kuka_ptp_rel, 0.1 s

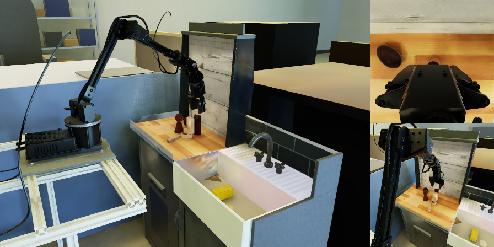R joints 14 32 -6 -2 50 12, 417 100 101, 20 2 -98, 5 -100 -1, 48. Camera -112 -847 421, 43 84 -33, 89 -45 -1

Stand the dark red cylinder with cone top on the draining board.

PTP_REL {A1 -0.07, A2 0.00, A3 0.08, A4 0.01, A5 -0.03, A6 -0.05}
GRIP(48.6)
